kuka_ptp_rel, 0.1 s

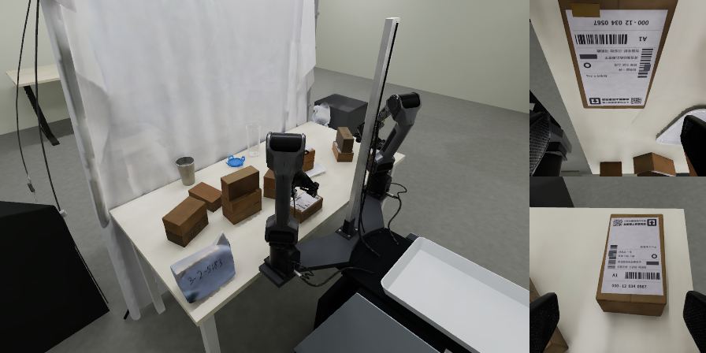R joints -26 74 -17 90 -39 -45, 152 -526 136, 16 -77 -62, -99 -14 -8, 90. L joints -50 86 -40 -41 28 -107, 150 12 132, 2 -52 -86, 100 0 2, 98. Camera -414 759 815, 60 -57 -56, -69 -73 0

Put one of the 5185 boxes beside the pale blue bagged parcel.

R: PTP_REL {A1 3.35, A2 -4.22, A3 1.34, A4 -4.21, A5 1.33, A6 -0.24}
R: GRIP(87.6)
L: PTP_REL {A1 -0.07, A2 0.15, A3 0.00, A4 -0.15, A5 -0.13, A6 0.04}
L: GRIP(99.3)
